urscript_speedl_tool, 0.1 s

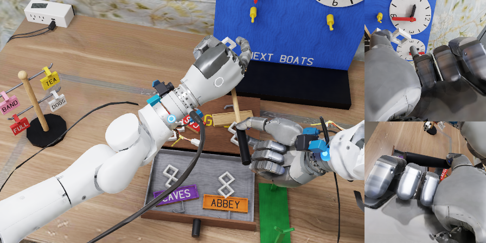R 106 630 457, -89 8 45, -5 -100 7, 12, tips -39 -149 230, -39 -171 232, -15 -140 134, 6 -140 130, 26 -146 123. L 92 606 648, 10 16 98, 69 -72 5, 41, tips -44 146 226, -45 199 227, -16 156 126, 5 157 121, 24 162 112. Camera 883, 0 80 60, 100 0 0

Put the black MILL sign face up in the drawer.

speedl(in_tool([0.000, 0.000, 0.000, 0.00, 0.00, 0.00]), a=5) # right
rq_move(255) # right
set_thumb([0.000, 0.000, 0.000]) # right
set_index([0.000, 0.000, 0.000]) # right
set_middle([0.000, 0.000, 0.000]) # right
set_ring([0.000, 0.000, 0.000]) # right
set_little([0.000, 0.000, 0.000]) # right
speedl(in_tool([-0.002, -0.003, 0.029, 0.00, 0.00, 0.00]), a=5) # left
rq_move(147) # left
set_thumb([0.000, 0.000, 0.000]) # left
set_index([0.000, 0.000, 0.000]) # left
set_middle([0.000, 0.000, 0.000]) # left
set_ring([0.000, 0.000, 0.000]) # left
set_little([0.000, 0.000, 0.000]) # left
